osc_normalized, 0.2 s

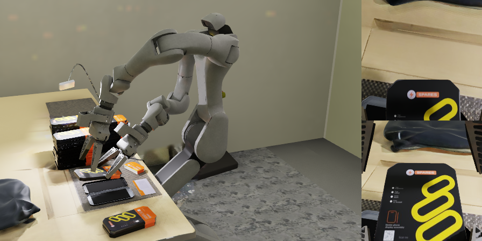R 264 103 87, 79 18 -59, 22 -97 0, 99. L 325 117 136, 37 7 -93, 21 -98 1, 115. Base. Camera 507 1706 887, -32 -88 -34, -94 34 0

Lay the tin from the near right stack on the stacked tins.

[0.000, 0.000, 0.000, 0.000, 0.000, 0.000, -0.46, 0.005, 0.005, -0.016, 0.003, 0.002, 0.006, -0.93, 0.000, 0.000, 0.000]
